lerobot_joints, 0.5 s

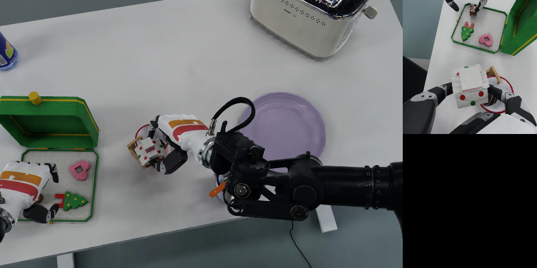R joints 78 -15 3 88 -47 -18 -40, 439 56 153, -5 66 -75, 99 10 2, 30, tips -8 105 204, -9 159 209, -16 119 145, -37 124 145, -55 128 144. L joints -38 58 -29 -101 97 -10 17, 409 265 96, -4 -20 -98, 98 -19 0, 48, tips -16 110 186, -12 185 187, 1 134 131, 21 141 129, 39 150 128. Camera 148 9 948, 37 -7 -93, -18 -98 0
{"right_j1.pos": 77.5, "right_j2.pos": -14.7, "right_j3.pos": 2.7, "right_j4.pos": 87.8, "right_j5.pos": -46.8, "right_j6.pos": -17.7, "right_j7.pos": -40.1, "right_grip.pos": 29, "right_thumb_x.pos": -7.7, "right_thumb_y.pos": 105.0, "right_thumb_z.pos": 204.3, "right_index_x.pos": -8.9, "right_index_y.pos": 158.8, "right_index_z.pos": 208.6, "right_middle_x.pos": -16.1, "right_middle_y.pos": 118.9, "right_middle_z.pos": 144.7, "right_ring_x.pos": -36.5, "right_ring_y.pos": 123.5, "right_ring_z.pos": 144.8, "right_little_x.pos": -54.9, "right_little_y.pos": 128.1, "right_little_z.pos": 144.2, "left_j1.pos": -38.5, "left_j2.pos": 58.3, "left_j3.pos": -28.9, "left_j4.pos": -100.9, "left_j5.pos": 96.9, "left_j6.pos": -10.2, "left_j7.pos": 16.6, "left_grip.pos": 50, "left_thumb_x.pos": -16.1, "left_thumb_y.pos": 110.4, "left_thumb_z.pos": 185.5, "left_index_x.pos": -12.3, "left_index_y.pos": 185.0, "left_index_z.pos": 187.3, "left_middle_x.pos": 1.2, "left_middle_y.pos": 134.2, "left_middle_z.pos": 131.1, "left_ring_x.pos": 20.7, "left_ring_y.pos": 141.0, "left_ring_z.pos": 129.5, "left_little_x.pos": 38.6, "left_little_y.pos": 149.8, "left_little_z.pos": 128.2}

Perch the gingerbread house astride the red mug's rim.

{"right_j1.pos": 81.4, "right_j2.pos": -14.6, "right_j3.pos": -3.0, "right_j4.pos": 82.0, "right_j5.pos": -39.4, "right_j6.pos": -23.1, "right_j7.pos": -37.6, "right_grip.pos": 0, "right_thumb_x.pos": -7.7, "right_thumb_y.pos": 104.9, "right_thumb_z.pos": 204.4, "right_index_x.pos": -8.9, "right_index_y.pos": 158.8, "right_index_z.pos": 208.6, "right_middle_x.pos": -16.1, "right_middle_y.pos": 119.0, "right_middle_z.pos": 144.5, "right_ring_x.pos": -36.5, "right_ring_y.pos": 123.5, "right_ring_z.pos": 144.8, "right_little_x.pos": -54.9, "right_little_y.pos": 128.1, "right_little_z.pos": 144.2, "left_j1.pos": -38.5, "left_j2.pos": 58.3, "left_j3.pos": -28.9, "left_j4.pos": -100.9, "left_j5.pos": 96.9, "left_j6.pos": -10.2, "left_j7.pos": 16.6, "left_grip.pos": 48, "left_thumb_x.pos": -16.1, "left_thumb_y.pos": 109.6, "left_thumb_z.pos": 185.6, "left_index_x.pos": -12.4, "left_index_y.pos": 185.8, "left_index_z.pos": 187.4, "left_middle_x.pos": 1.2, "left_middle_y.pos": 134.2, "left_middle_z.pos": 131.1, "left_ring_x.pos": 20.7, "left_ring_y.pos": 141.0, "left_ring_z.pos": 129.4, "left_little_x.pos": 38.5, "left_little_y.pos": 149.8, "left_little_z.pos": 128.2}
